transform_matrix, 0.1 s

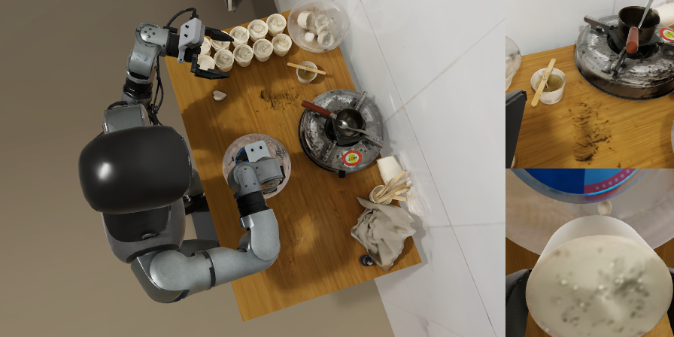R 229 -1 99, -1 0 -100, 100 0 -1, 60. L 218 282 237, 89 -36 -28, -36 -93 3, 82. Camera 176 -114 1044, 4 17 -99, 96 -27 -1
right matrix: -0.003 1.000 -0.012 0.229 1.000 0.003 -0.005 -0.001 -0.005 -0.012 -1.000 0.099; gripper: 0.060
left matrix: 0.272 -0.365 0.891 0.218 -0.075 -0.931 -0.358 0.282 0.959 0.031 -0.281 0.237; gripper: 0.082

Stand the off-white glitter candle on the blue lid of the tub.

right matrix: -0.099 0.995 -0.005 0.225 0.995 0.099 -0.007 0.031 -0.006 -0.006 -1.000 0.101; gripper: 0.053
left matrix: 0.272 -0.365 0.891 0.218 -0.075 -0.931 -0.358 0.282 0.959 0.030 -0.281 0.237
